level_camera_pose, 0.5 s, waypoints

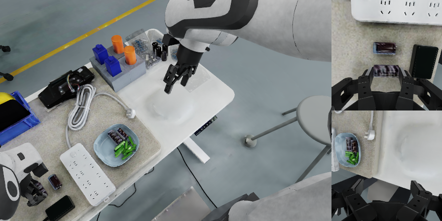R 38 580 430, -28 91 -31, 62 42 66, 85. L -382 674 117, -2 100 -1, 70 1 -72, 45. Camera 781, 1 86 50, 100 -1 0
R510645357472591469562542566085 L404668279498600499570501428045

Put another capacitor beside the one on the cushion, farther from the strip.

L403674279501600500569500427005
